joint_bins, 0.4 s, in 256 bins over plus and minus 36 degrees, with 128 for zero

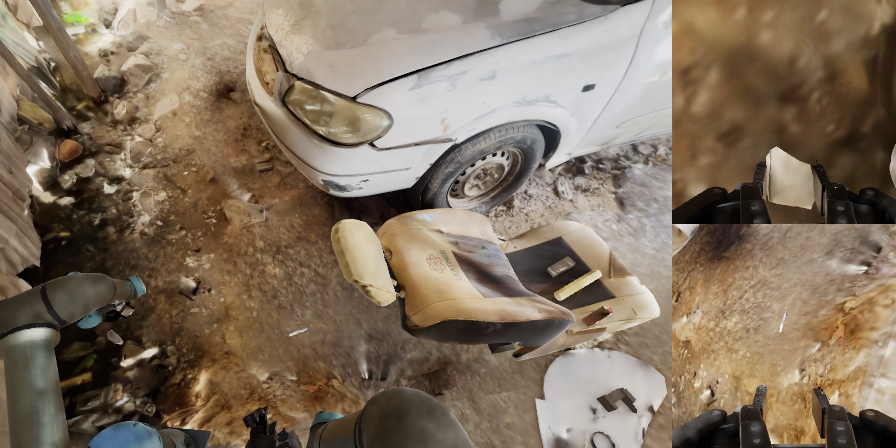R joints 170 -64 137 -182 -129 -51, 115 115 205, 65 12 -75, -60 -53 -61, 40. L joints 127 -1 58 -149 -99 -37, 537 851 -221, 12 -11 -99, -96 25 -14, 39. Camera -51 -57 1171, 63 4 -78, 7 -100 0

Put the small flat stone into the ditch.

128 128 128 128 128 128 117 128 130 125 128 128 128 80
